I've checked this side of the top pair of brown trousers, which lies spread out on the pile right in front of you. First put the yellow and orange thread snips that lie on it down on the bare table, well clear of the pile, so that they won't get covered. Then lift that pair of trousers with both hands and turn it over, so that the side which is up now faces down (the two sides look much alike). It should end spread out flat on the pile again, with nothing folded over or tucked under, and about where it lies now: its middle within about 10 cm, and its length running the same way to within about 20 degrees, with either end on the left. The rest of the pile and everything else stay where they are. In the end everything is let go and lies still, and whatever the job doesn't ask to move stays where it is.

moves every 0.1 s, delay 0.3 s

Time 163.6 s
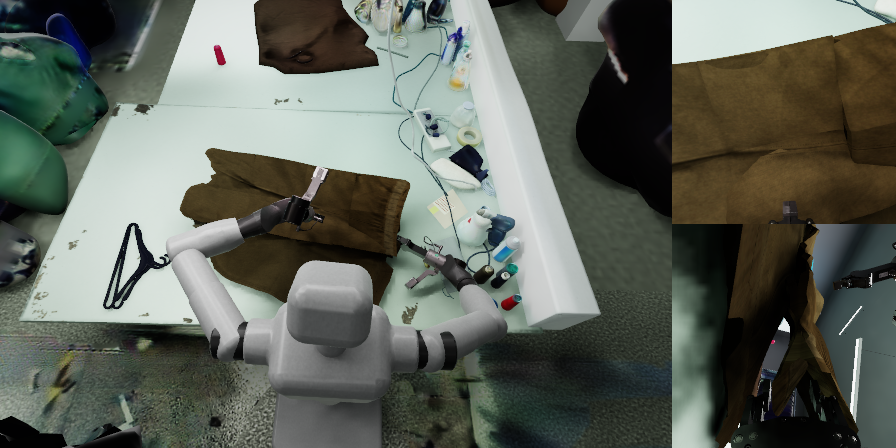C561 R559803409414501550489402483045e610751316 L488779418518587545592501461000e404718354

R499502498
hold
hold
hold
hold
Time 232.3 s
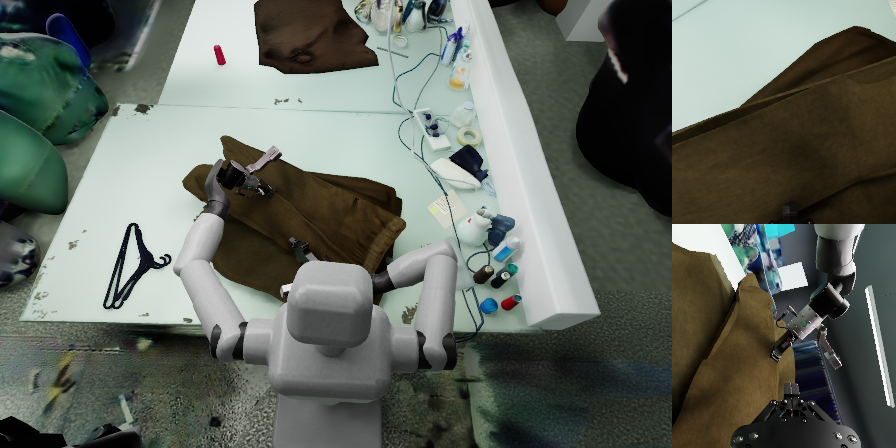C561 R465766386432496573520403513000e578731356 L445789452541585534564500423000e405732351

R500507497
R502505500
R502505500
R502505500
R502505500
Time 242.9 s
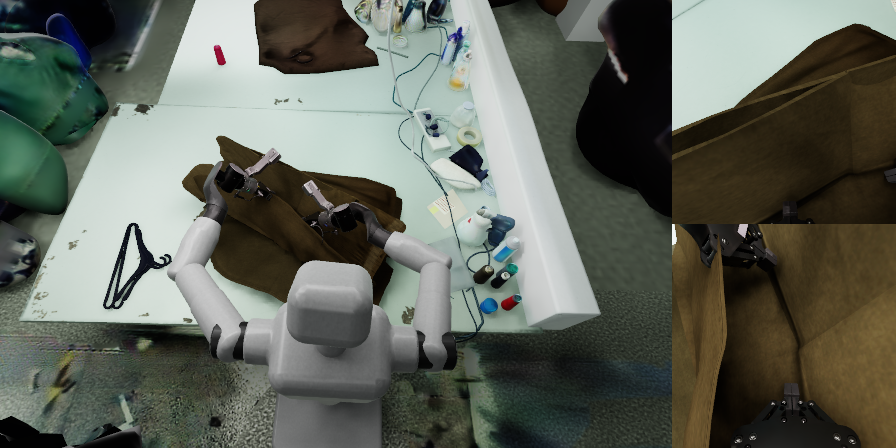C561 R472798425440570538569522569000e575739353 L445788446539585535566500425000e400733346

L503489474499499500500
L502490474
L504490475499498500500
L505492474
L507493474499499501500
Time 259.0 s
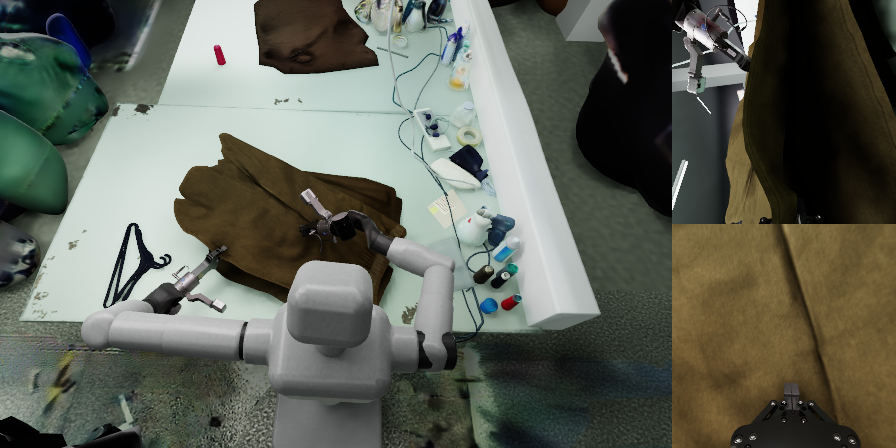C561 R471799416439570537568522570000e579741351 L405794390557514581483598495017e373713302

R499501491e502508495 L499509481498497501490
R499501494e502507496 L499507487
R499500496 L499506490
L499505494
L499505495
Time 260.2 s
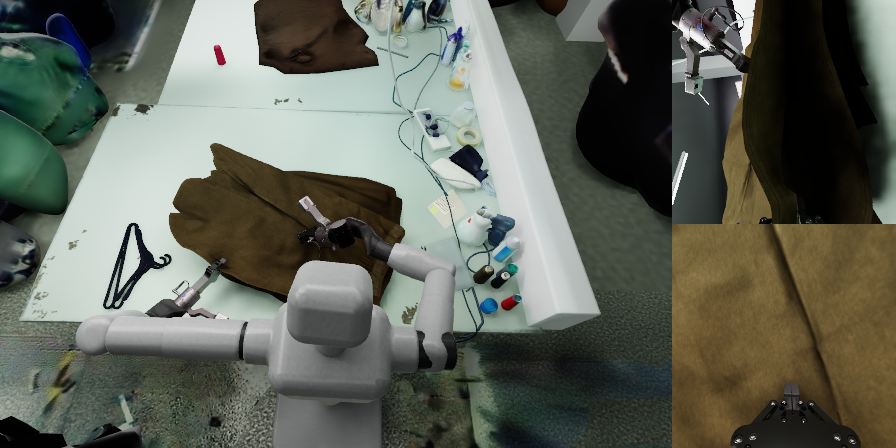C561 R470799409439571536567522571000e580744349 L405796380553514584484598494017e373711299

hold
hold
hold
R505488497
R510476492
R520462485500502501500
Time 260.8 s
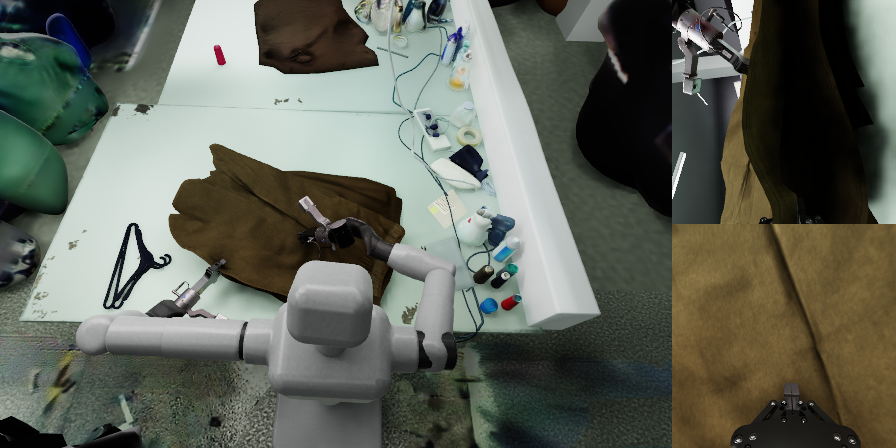C561 R470799409439571536567522571000e581744349 L405797380553515583483598493017e373711299

R527452481501503502500
R540461481500508506500
R549473482499513511500e549509457
R557485482497514512500e550508447
R557490481497513511500
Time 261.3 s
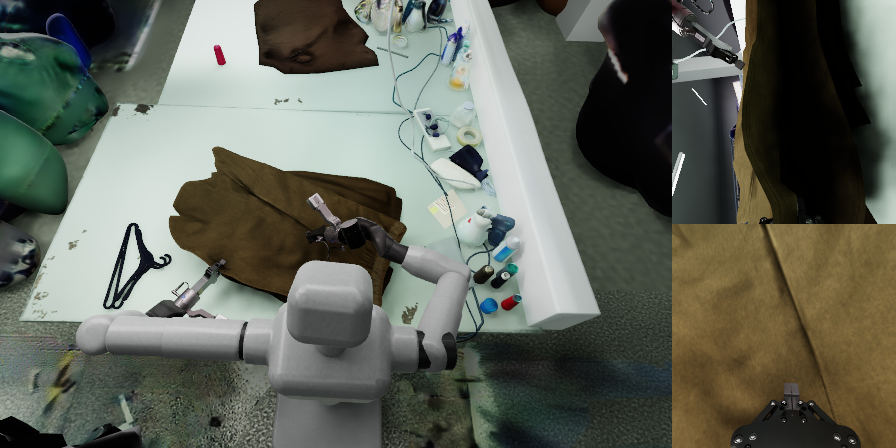C561 R480786403440570539571523567000e592742343 L405797379553516583483598493017e373711299

R558490482497514510500
R558491482497513511500
R558491483498513511500
R560492483498514509500
R559492482497513509500
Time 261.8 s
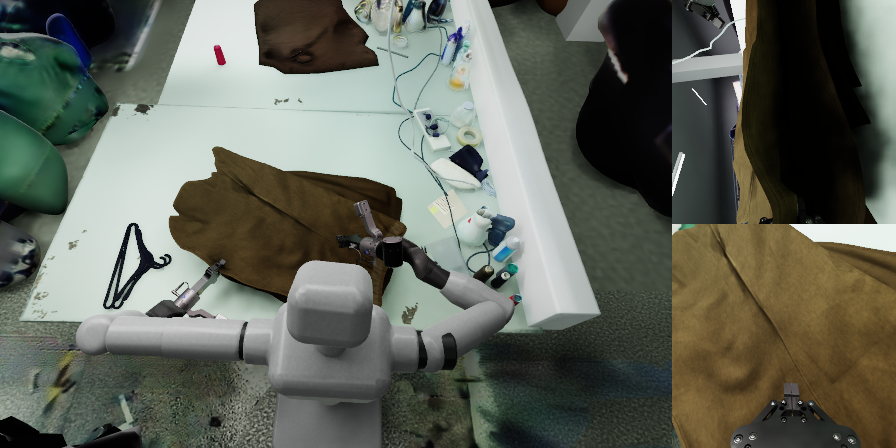C561 R512778395439559552579543545000e617736316 L405797379553516583483598493017e373711299

R559492483497513510500
R561497487497514510500
R562502490497514510500
R561510495498513513500
R562516500499512516500
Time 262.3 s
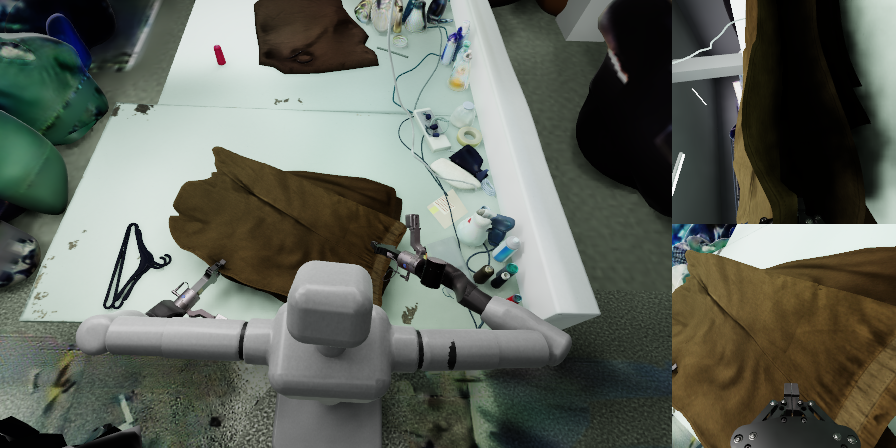C561 R542774388442550564577559523000e629714293 L405797379553516583483598493017e373711299

R556523504499513517500
R550526507499513517500e501509508
R531532507500509517500
R520538507500505515500
R507533506500503512500
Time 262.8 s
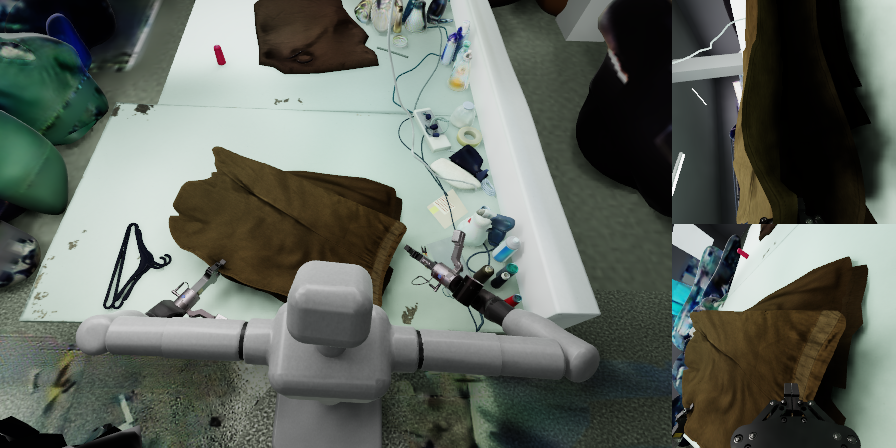C561 R571781389446535576560580506000e630704286 L405797379553516583483598493017e373711299

R501525505500502509500
R496515504501501506500
R497509503501501504500
R497502502
R498500501
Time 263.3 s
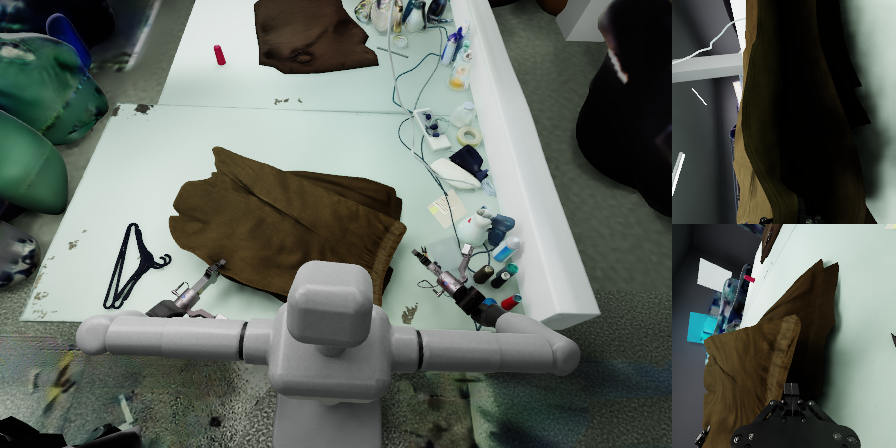C561 R576794391445526579546589502000e630715290 L405797379553516583483598493017e373711299

R498498501
R497498501
R497498501
R497498501
R498498501
R499498501
hold
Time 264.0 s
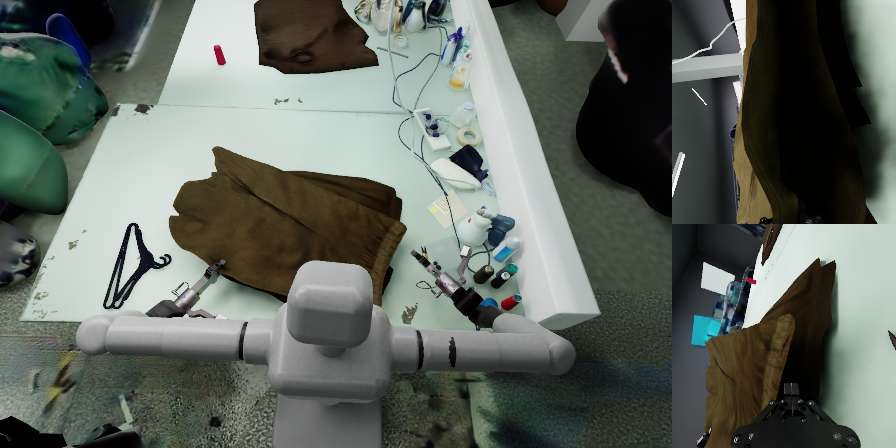C561 R576796392445525580544590502000e629719291 L405797379553515583483598493017e373711299

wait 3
R498504500496502508500
R497508500491504517500
R496513498487505523500
R496516498486506526500
R496514497488505522500
R497512497491503516500
R500508498494502510500
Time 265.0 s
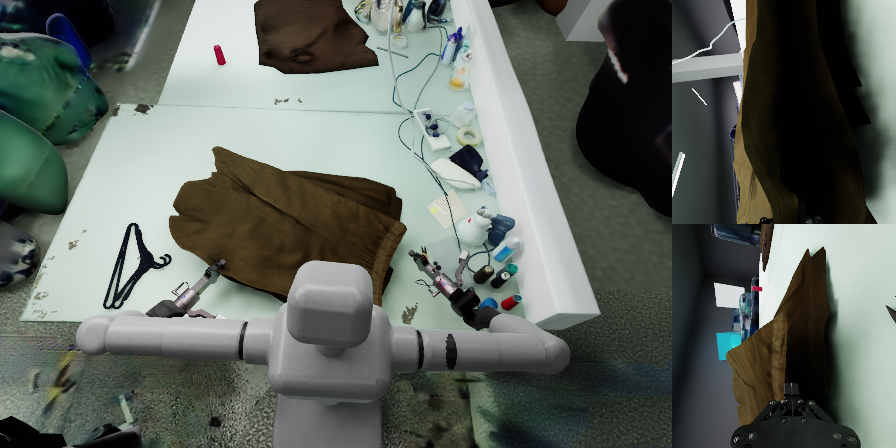C561 R574798392444520580518598488000e629723292 L405797379553515583483598493017e373711299

R502508497496503506500
R502505498498502502500
R501504498
R501502498
R501502499
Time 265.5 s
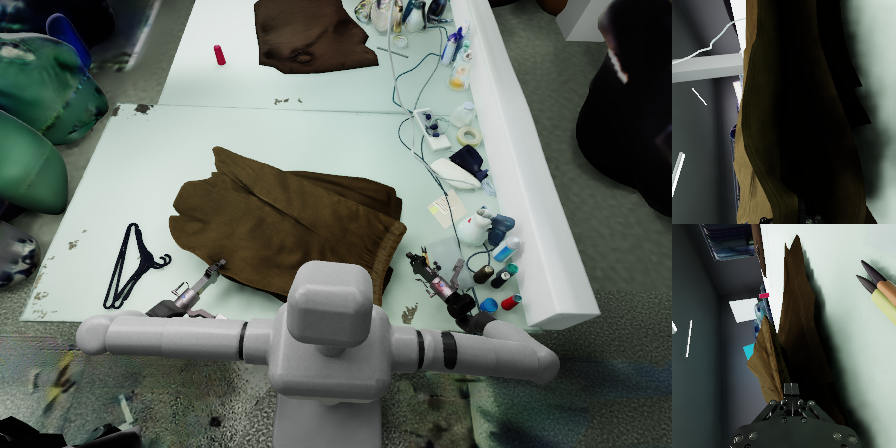C561 R573801392444517581495597477000e626731288 L405797379553515583483598493017e373711299

R501502499
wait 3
L502501500496500502540
L505503499493501504540
L504500499496501503534
L502499499499501501514
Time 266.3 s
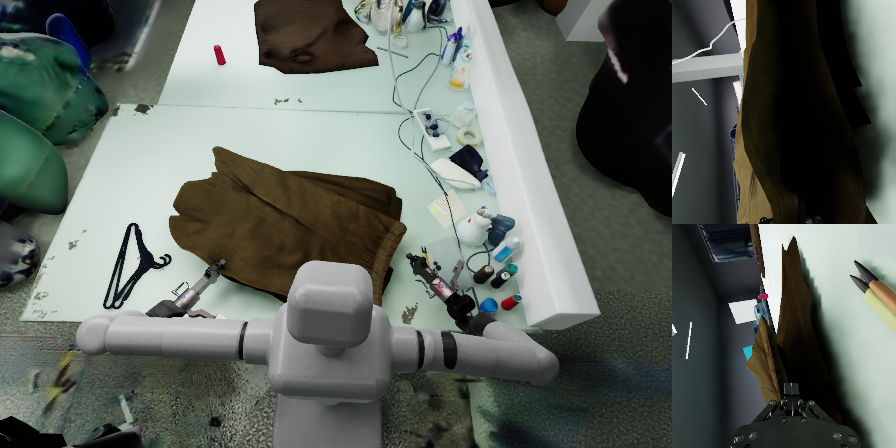C561 R573802392444517581495597476000e626732287 L405797379553517583482598491020e373711298

L507501496
L512501494500502501500
L520502490499503501500
L524503487498503501500
L528503485499503500500
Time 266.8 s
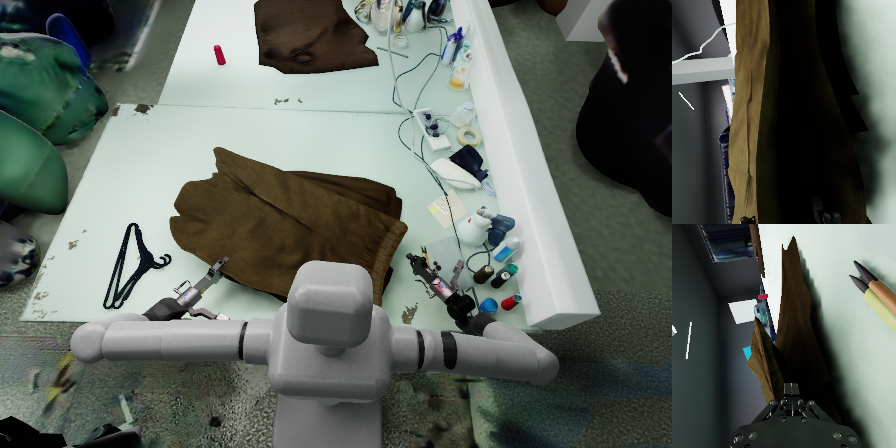C561 R573802392444517581495597476000e626732287 L408797379554522581479597487056e373709295

L528503485499504500500
L529504486497504499500
L529503488496503498500
L530502488496502497500
L531502489496502497500
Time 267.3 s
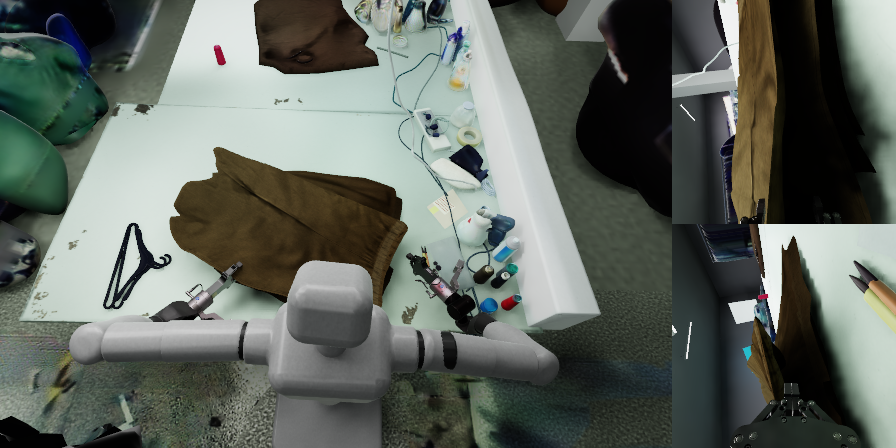C561 R573802392444517581495597476000e626732287 L421797374559523578478597488056e373708294

L526502491497502497500
L519502493498502497500
L511503495
L507503496
L503503497
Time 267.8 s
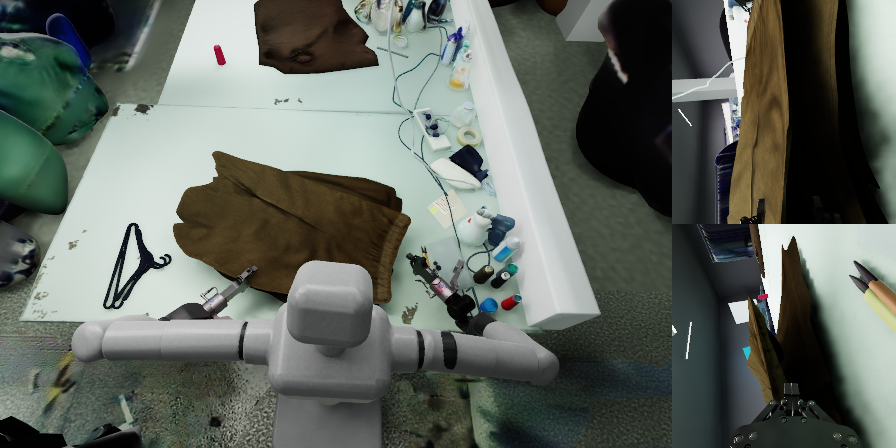C561 R573802392444517581495597476000e626732287 L434797370563524574483597484056e373709295

L502503497
L500503498
L500502498
L500502498
L500502498
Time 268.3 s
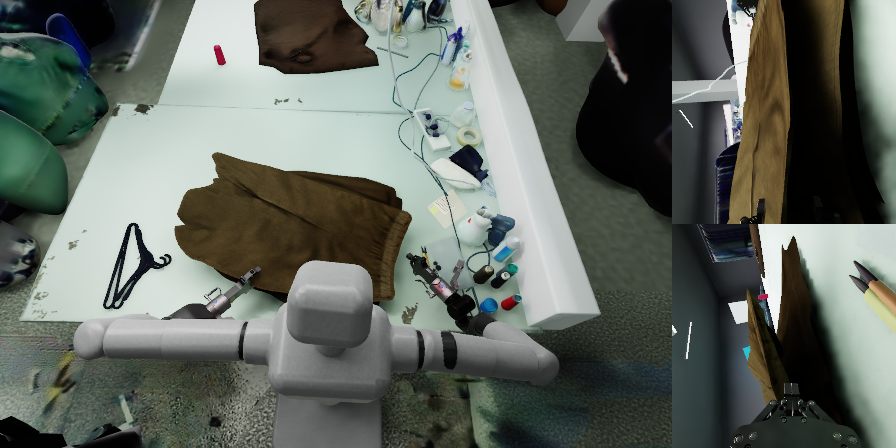C561 R573802392444517581495597476000e626732287 L437798369563523574484597484056e373710296

L500502498
L499502498
hold
hold
hold
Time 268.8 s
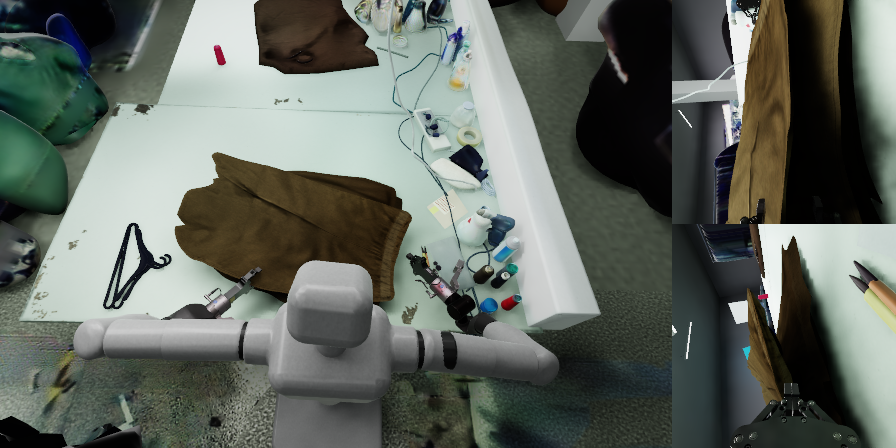C561 R573802392444517581495597476000e626732287 L437798369563523574484597483056e373710296

hold
hold
hold
hold
hold
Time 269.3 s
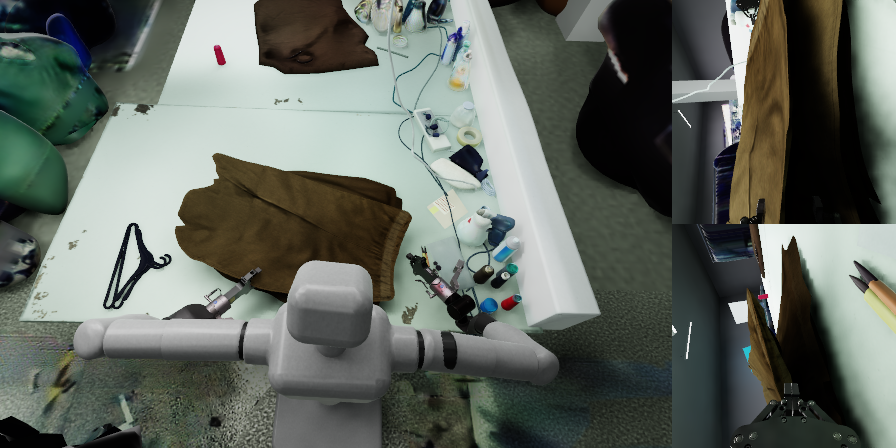C561 R573802392444517581495597476000e626732287 L437798369563524574484597483056e373710296

hold
hold
hold
hold
hold
